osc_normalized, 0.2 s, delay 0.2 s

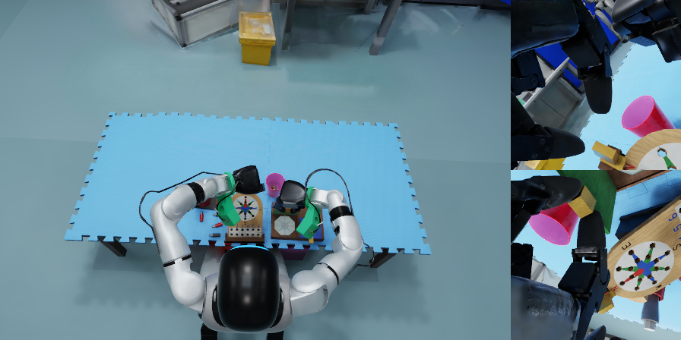R 310 -127 130, 13 1 -99, 3 100 1, 15, tips 7 75 124, 4 99 117, -42 46 51. L 356 13 198, 40 6 -92, 0 100 7, 27, tips -5 -71 128, -6 -105 123, -46 -48 60. Camera -132 -2 1105, 52 -1 -85, 1 -100 2

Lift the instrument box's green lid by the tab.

[0.007, -0.006, -0.001, -0.015, 0.000, -0.015, 0.43, -0.001, -0.009, 0.004, 0.000, 0.000, 0.000, 0.000, 0.000, 0.000, 0.000, 0.000, 0.000, 0.000, 0.000, 0.000, 0.32, 0.000, 0.000, 0.000, 0.000, 0.000, 0.000, 0.000, 0.000, 0.000]
